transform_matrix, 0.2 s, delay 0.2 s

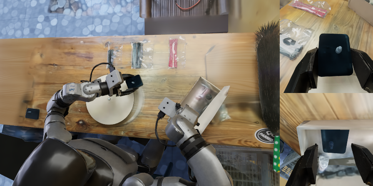R 226 -182 36, -2 -1 -100, 98 -22 -1, 52. L 280 38 63, 56 -65 -52, -72 -69 9, 47. Camera 221 -146 708, 5 22 -97, 39 -90 -19
right matrix: 0.217 0.976 -0.015 0.226 0.976 -0.217 -0.007 -0.182 -0.011 -0.013 -1.000 0.036; gripper: 0.052
left matrix: 0.415 -0.719 0.558 0.280 -0.320 -0.689 -0.651 0.038 0.852 0.092 -0.516 0.063; gripper: 0.047

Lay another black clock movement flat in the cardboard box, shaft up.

right matrix: 0.215 0.977 -0.008 0.228 0.977 -0.215 -0.005 -0.181 -0.006 -0.007 -1.000 0.052; gripper: 0.051
left matrix: 0.361 -0.801 0.478 0.274 -0.412 -0.597 -0.689 0.010 0.837 0.052 -0.545 0.058; gripper: 0.030
